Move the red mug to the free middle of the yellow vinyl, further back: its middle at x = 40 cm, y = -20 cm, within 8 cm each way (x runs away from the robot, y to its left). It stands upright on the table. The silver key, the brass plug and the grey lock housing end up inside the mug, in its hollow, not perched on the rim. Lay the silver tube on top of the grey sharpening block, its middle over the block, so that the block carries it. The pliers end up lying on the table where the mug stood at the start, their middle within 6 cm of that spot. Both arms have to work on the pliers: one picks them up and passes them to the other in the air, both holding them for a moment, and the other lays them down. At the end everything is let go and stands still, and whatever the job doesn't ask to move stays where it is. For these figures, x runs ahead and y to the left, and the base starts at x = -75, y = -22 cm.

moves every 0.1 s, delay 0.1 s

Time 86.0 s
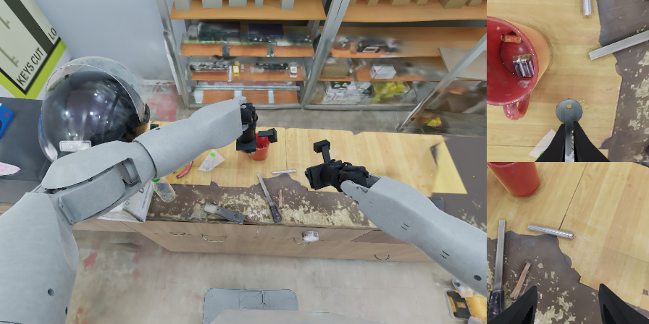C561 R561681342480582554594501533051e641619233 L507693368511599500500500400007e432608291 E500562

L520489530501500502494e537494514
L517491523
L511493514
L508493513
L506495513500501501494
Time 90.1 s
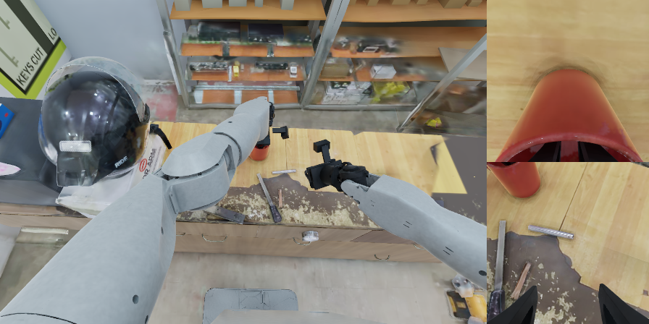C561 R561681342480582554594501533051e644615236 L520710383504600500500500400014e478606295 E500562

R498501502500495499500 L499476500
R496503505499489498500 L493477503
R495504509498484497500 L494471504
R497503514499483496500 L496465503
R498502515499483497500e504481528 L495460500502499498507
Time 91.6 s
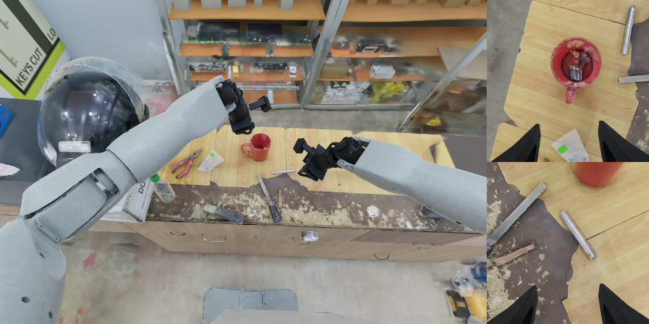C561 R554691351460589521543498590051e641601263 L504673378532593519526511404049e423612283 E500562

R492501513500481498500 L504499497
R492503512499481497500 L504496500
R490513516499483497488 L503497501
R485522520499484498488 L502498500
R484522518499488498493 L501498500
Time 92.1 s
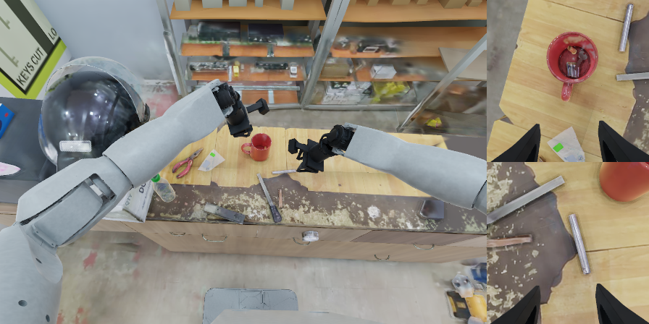C561 R552697358460592505509498600038e632599276 L504673377532593519527510404049e421613281 E500562

R485524511499488498496
R487524507499488499500e468515511
R493524507499490498500e470516507
R493518503498493499500
R494516498498496500500
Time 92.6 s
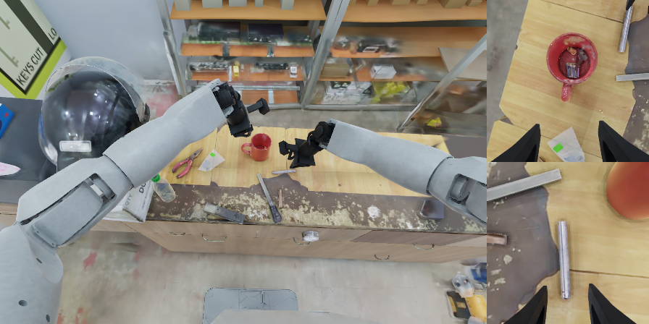C561 R548706363462593498493499600034e619603283 L504673377532593519527510404049e421613281 E500562

R495513499
R498512499
R498511498
R498509499500499499500e491509496
R497509499e491509496
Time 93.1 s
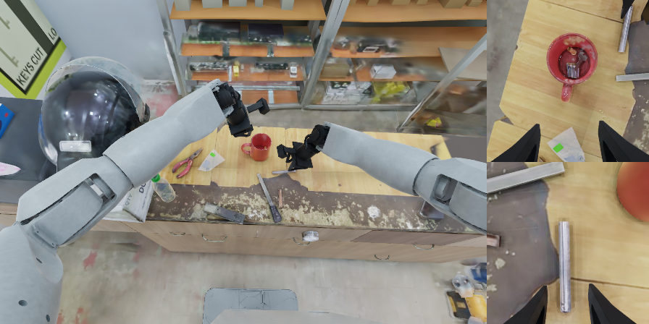C561 R547712363463593496490500600034e614606284 L504673377532593519527510404049e421613281 E500562

R496509497
R497510496
R498506497
R498503497
R498501498
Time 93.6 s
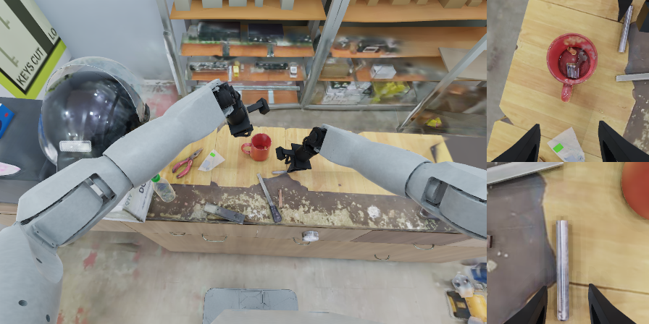C561 R547715363463593496490500599034e611609283 L504673377532593519527510404049e421613281 E500562

R498500498
R498500498
R498500498
R498500498
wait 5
R494505497500499500500
R488510495
R488513494
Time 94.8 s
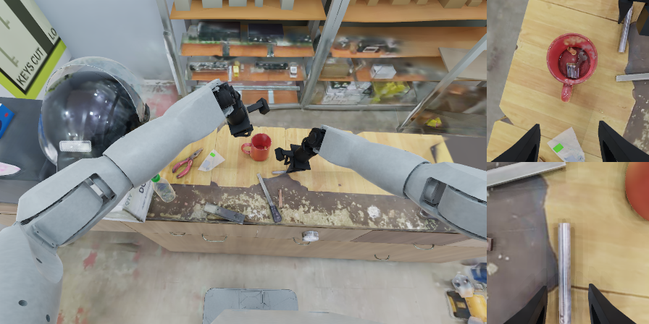C561 R545717362463593495489501599034e609610283 L504673377532593519527510404049e421613281 E500562

R492513496
R499509499
R502506502
R501502502500499500466
R502501502500500500466
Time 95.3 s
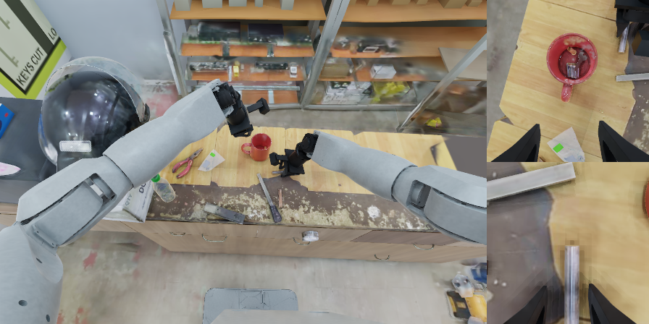C561 R542721361463593495488501599027e605612283 L504673377532593519527510404049e421613281 E500562

R502499501500500500480
R501499502501500500490
R501499502501500500490
R501499502501500500490
R500484501
R499470500
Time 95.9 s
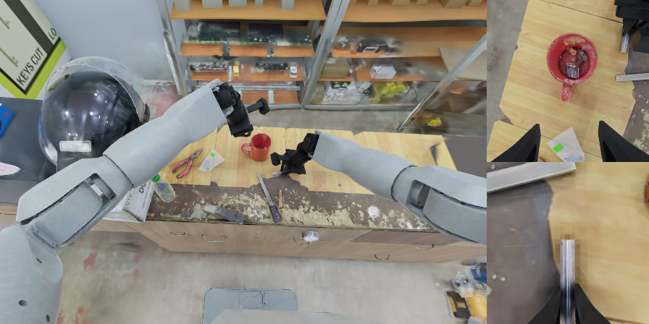C561 R542721360463593494488501599012e606612283 L504673377532593519527510404049e421613281 E500562

R487468491499502501490
R483472489500505500490
R478480484500506500490
R471488477499505501490e506508488
R469495475499505501490e500513487
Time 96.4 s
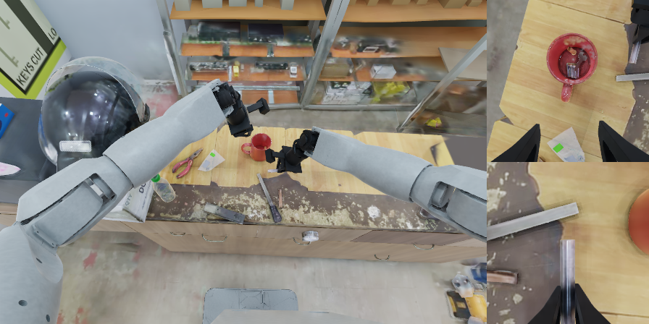C561 R534709356463593498495500600012e614610280 L504673377532593519527510404049e421613281 E500562

R467499472499505500490
R480500480498503500490
R478497482499503501490
R475495483500505501490
R466492478499506501490
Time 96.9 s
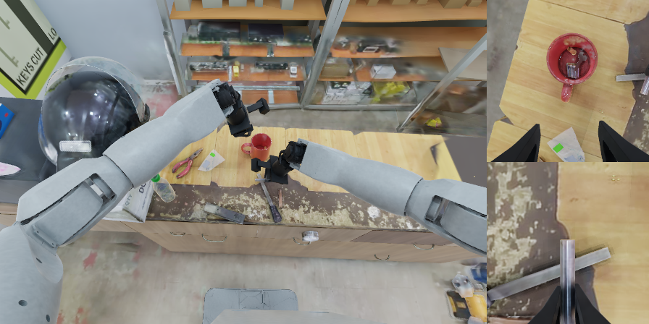C561 R523710347463593501502500600012e613615276 L504673377532593519527510404049e421613281 E500562

R478497482498504501490
R477498481499503501490
R473496481499505500490
R466493477499506501490
R475495482499503501490
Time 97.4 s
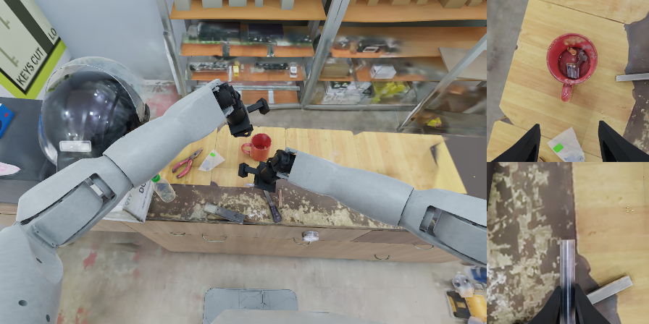C561 R511709339464593505513499599012e610620273 L504673377532593519527510404049e421613281 E500562

R474497479499502502490
R474497479499505500490
R469495478499507500490
R479498480498503501490
R475499476498502502490
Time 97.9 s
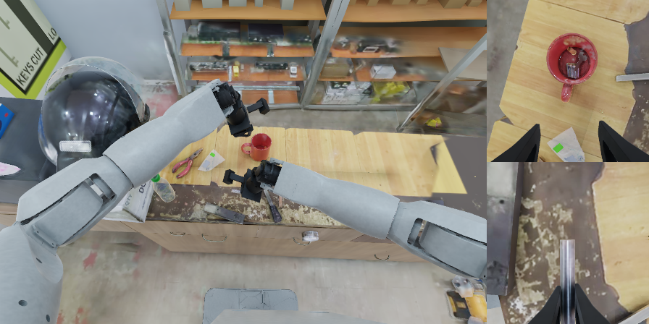C561 R501708331464593508519499598012e605625268 L504673377532593519527510404049e421613281 E500562

R478499477499504501490
R479498480499504501490
R481501477498503501490
R487499485
R489498488
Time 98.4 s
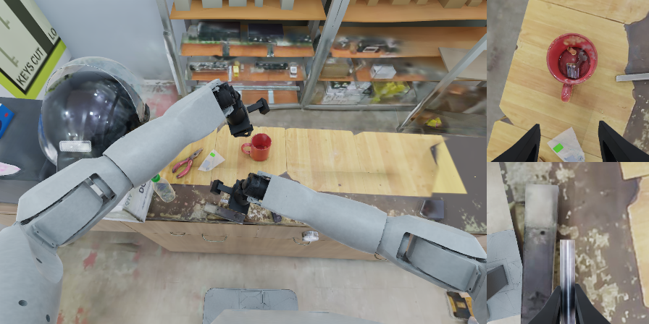C561 R492709322464593509524500597012e601630263 L504673377532593519527510404049e421613281 E500562

R492498491499501500490e497499501
R492498492499502500490e497499502
R493498491
R492496493500501501490
R492497493
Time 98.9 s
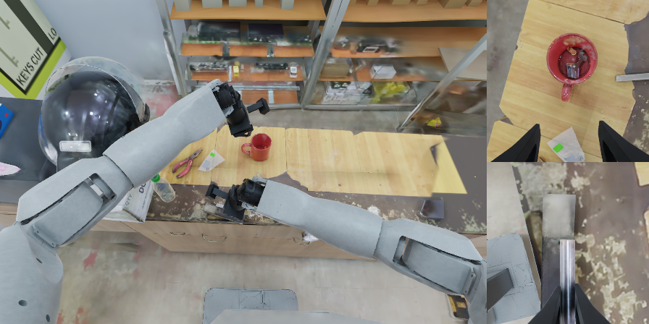C561 R488709319464593510527500596012e599631262 L504673377532593519527510404049e421613281 E500562

R493499490
R493499491499501500490e498498502
R495497495e500496506
R497497498
R499495503
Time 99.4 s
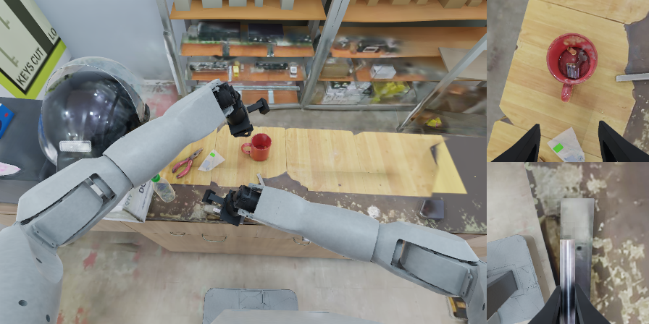C561 R486711315464593510528501596012e598632261 L504673377532593519527510404049e421613281 E500562

R499495503
R499496501
R499497501
R499497501
R499497501
R499498500
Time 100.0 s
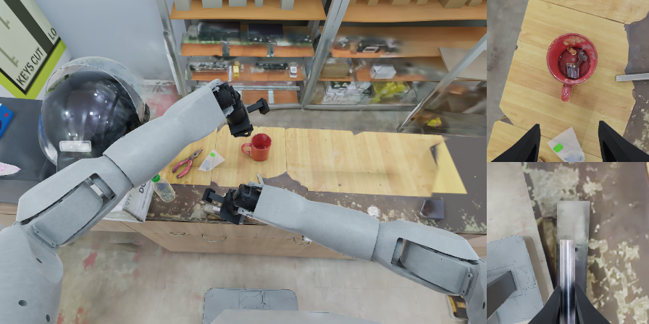C561 R486710316464593510528500596012e598632262 L504673377532593519527510404049e421613281 E500562

hold
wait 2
R494505502500501500490
R489509504
R489509504
R491508503500501500490
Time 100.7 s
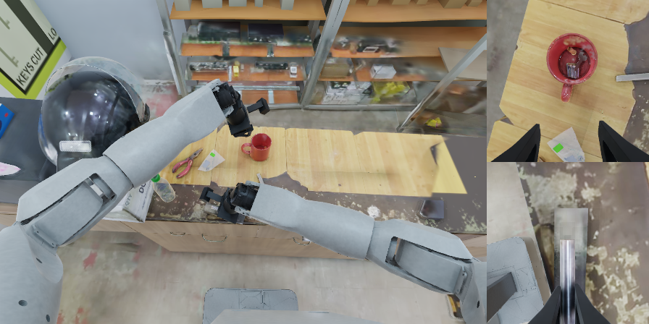C561 R483711317464593510529501596012e595632263 L504673377532593519527510404049e421613281 E500562

R493508503
R495509503e493496509
R495507502500501500490e495494510
R498506503
R499505508
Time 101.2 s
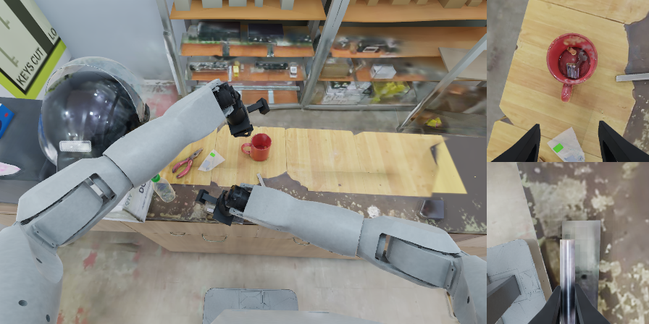C561 R480715316464593508530503595012e592632265 L504673377532593519527510404049e421613281 E500562

R500505504
R501505501
R501505500e501494507
R502504501501500500516e501494507
R502501502500500500516
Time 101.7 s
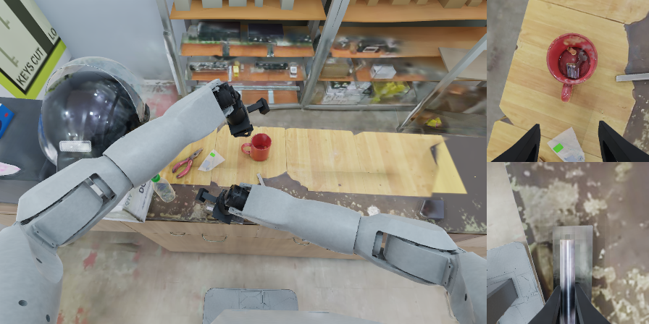C561 R479717318464593510531502595012e590632266 L504673377532593519527510404049e421613281 E500562

R503501503501500500514
R503502500
R503502501
hold
hold
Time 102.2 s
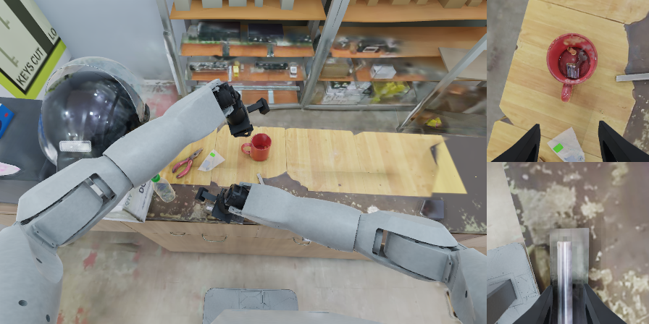C561 R479716319464593511531501595026e591631267 L504673377532593519527510404049e421613281 E500562

hold
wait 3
R500490499
R500481499
R500466500
R503458504
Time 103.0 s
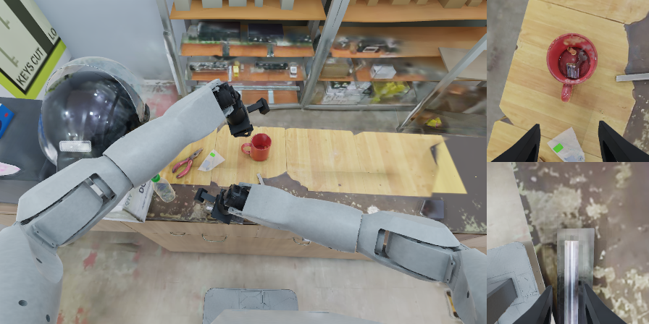C561 R479713317464593510530501596026e592630268 L504673377532593519527510404049e421613281 E500562

R511450509500501500528e524480516
R519446512500501500528e531465530
R522452514501500499518
R522459516
R512474512
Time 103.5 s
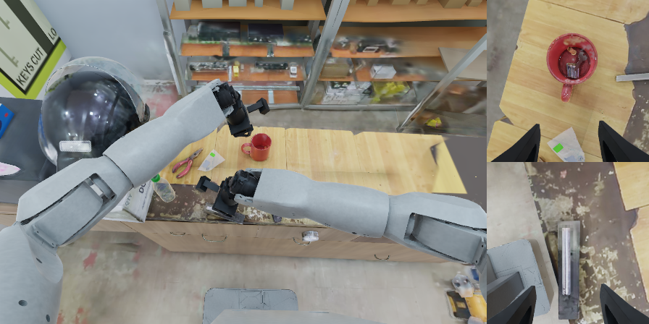C561 R484692319463593509530503595054e602620276 L504673377532593519527510404049e421613281 E500562

R505489506
R502500498
R500501496
R500499498
R500498499
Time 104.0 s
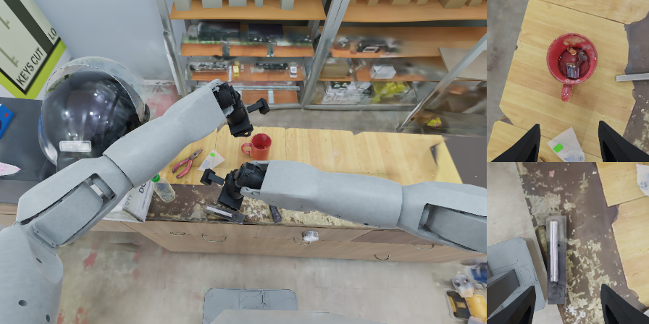C561 R487688321464593511531501595054e606615279 L504673377532593519527510404049e421613281 E500562

R500498500
hold
hold
hold
hold
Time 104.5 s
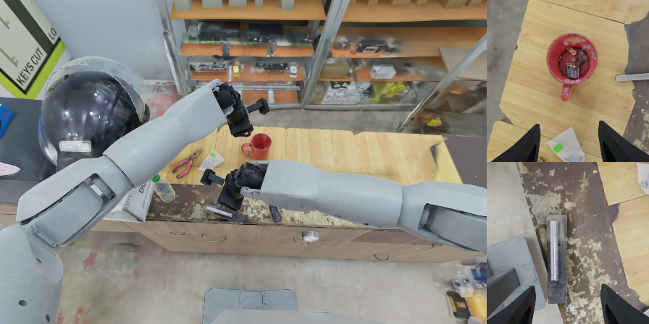C561 R488689321464593510531501595054e606615279 L504673377532593519527510404049e421613281 E500562

hold
hold
hold
hold
hold
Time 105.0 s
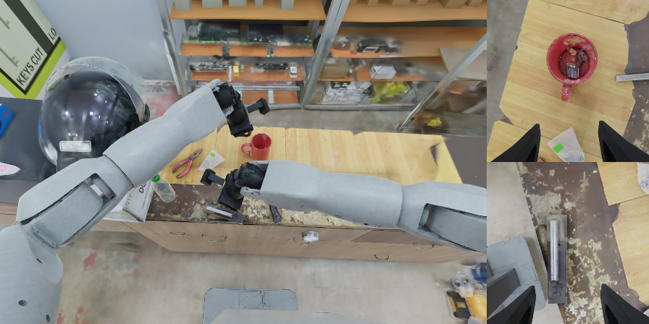C561 R488689321464593510531501595054e606615279 L504673377532593519527510404049e421613281 E500562

hold
hold
hold
hold
hold
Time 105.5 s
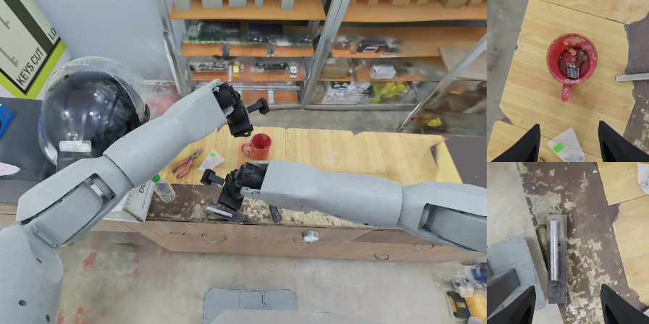C561 R488689321464593510531501595054e606615279 L504673377532593519527510404049e421613281 E500562

done
